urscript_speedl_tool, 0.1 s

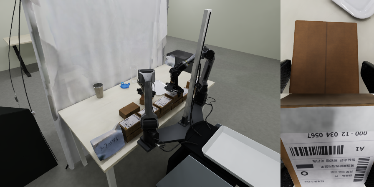R 282 708 1041, 17 97 17, -69 -1 72, 78. L 62 761 1092, 19 87 46, 93 -1 -36, 98. Camera 815, 0 56 83, 100 0 0

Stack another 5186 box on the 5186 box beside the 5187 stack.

speedl(in_tool([0.009, 0.004, 0.012, 0.00, 0.00, 0.00]), a=5) # right
rq_move(76) # right
speedl(in_tool([-0.004, 0.002, 0.025, 0.00, 0.00, 0.00]), a=5) # left
rq_move(8) # left
